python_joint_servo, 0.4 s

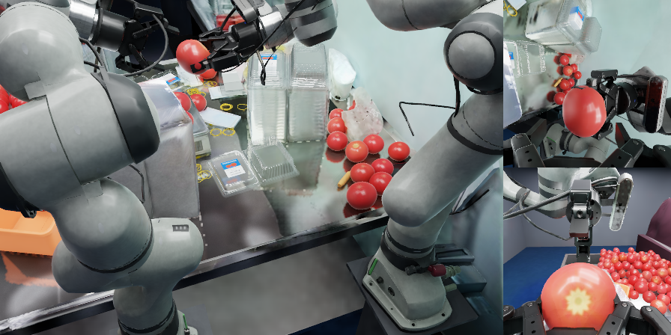R joints 28 -20 -4 -136 87 118 -114, 402 97 475, 0 98 -22, 100 0 0, 72. L joints -6 -27 13 -130 -55 91 12, 401 136 505, -1 -88 -47, 1 -47 88, 88. Camera -538 251 1007, 70 -22 -68, -31 -95 0
right.servo_j([0.492, -0.344, -0.068, -2.373, 1.523, 2.052, -1.989])
right.gripper.move(0.072)
left.servo_j([-0.097, -0.474, 0.223, -2.260, -0.961, 1.596, 0.213])
left.gripper.move(0.088)

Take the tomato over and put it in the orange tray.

right.gripper.move(0.032)
left.servo_j([-0.125, -0.483, 0.164, -2.322, -1.007, 1.692, 0.219])
